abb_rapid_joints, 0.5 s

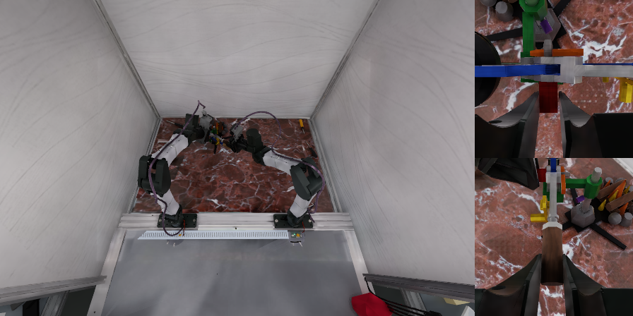R joints 36 100 63 20 -19 -9, 385 41 183, 53 80 -27, 84 -54 5, 20. L joints -14 99 77 -23 12 14, 441 175 151, 62 -37 -69, -53 -85 -3, 16. Camera -178 4 964, 51 -1 -86, 0 -100 1
T_ROB_R: MoveAbsJ [35.8,99.8,62.9,20.3,-19.5,-8.5], vmax, fine, tool0;
T_ROB_R: g_MoveTo 19.8;
T_ROB_L: MoveAbsJ [-14.1,99.5,77.2,-22.9,12.4,14.2], vmax, fine, tool0;
T_ROB_L: g_MoveTo 16.2;

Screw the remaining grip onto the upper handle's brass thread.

T_ROB_R: MoveAbsJ [35.7,99.7,63.1,20.1,-19.7,-8.5], vmax, fine, tool0;
T_ROB_R: g_MoveTo 38.1;
T_ROB_L: g_MoveTo 0.0;
